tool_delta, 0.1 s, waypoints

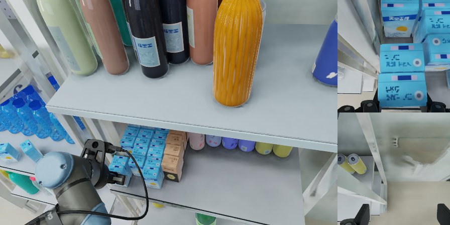R 424 339 203, 14 88 46, 96 -2 -26, 88. L -260 695 349, 11 91 39, 96 0 -27, 50. Camera 757, -9 75 66, 99 12 0

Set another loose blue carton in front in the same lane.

L507499502500500500460
